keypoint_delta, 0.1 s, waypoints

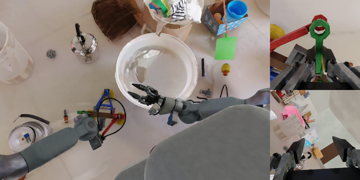R -15 833 279, -91 -24 35, 35 -88 32, 60. L -212 1078 118, -4 100 9, -88 0 -48, 12. Camera 1198, 0 95 31, 100 0 0

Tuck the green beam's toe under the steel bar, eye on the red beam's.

R500499500498505499501497502 L506507490501498520480499509
